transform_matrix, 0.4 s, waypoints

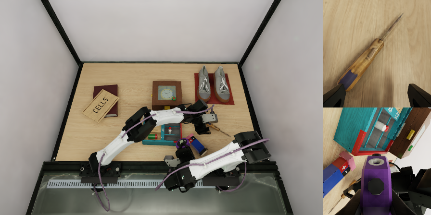R 80 -113 144, 84 1 -55, 49 43 76, 24. L 230 -274 32, -11 -70 -70, -99 -1 16, 71. Camera -179 -1 961, 50 -1 -86, 0 -100 1
right matrix: -0.245 0.487 0.838 0.080 0.903 0.430 0.013 -0.113 -0.354 0.760 -0.545 0.144; gripper: 0.024
left matrix: 0.114 -0.988 -0.107 0.230 -0.713 -0.006 -0.701 -0.274 0.692 0.157 -0.705 0.032; gripper: 0.071

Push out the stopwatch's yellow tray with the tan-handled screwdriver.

right matrix: -0.241 0.484 0.841 0.080 0.905 0.426 0.014 -0.113 -0.351 0.764 -0.541 0.144; gripper: 0.000
left matrix: 0.090 -0.993 -0.072 0.238 -0.681 -0.009 -0.733 -0.282 0.727 0.115 -0.677 0.039; gripper: 0.070
